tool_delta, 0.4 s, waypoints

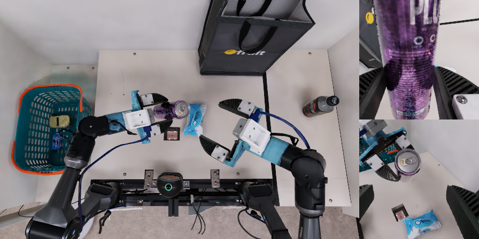R 94 584 117, -76 44 48, 51 -7 86, 93. L -45 692 175, 82 48 32, 20 29 -94, 57. Camera 1095, 0 98 21, 100 0 0

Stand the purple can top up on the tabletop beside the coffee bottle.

R498494502503500501501 L529504509498505512459
